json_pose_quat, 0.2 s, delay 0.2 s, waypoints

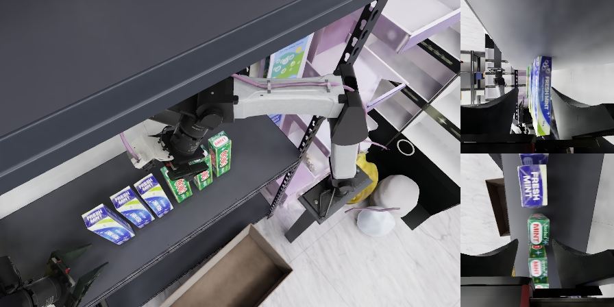R 242 -27 185, 5 55 -83, 100 -1 5, 68. L 205 257 81, 15 -65 -74, 97 24 -1, 63. Camera -60 40 795, 38 -27 -88, -58 -81 0
{"right": {"position": [0.242, -0.027, 0.185], "rotation": [0.185, -0.676, -0.678, -0.222], "gripper": 0.068}, "left": {"position": [0.205, 0.257, 0.081], "rotation": [0.278, 0.573, 0.737, -0.226], "gripper": 0.063}}

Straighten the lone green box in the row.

{"right": {"position": [0.245, -0.048, 0.221], "rotation": [0.187, -0.676, -0.663, -0.261]}, "left": {"rotation": [0.280, 0.573, 0.737, -0.226]}}
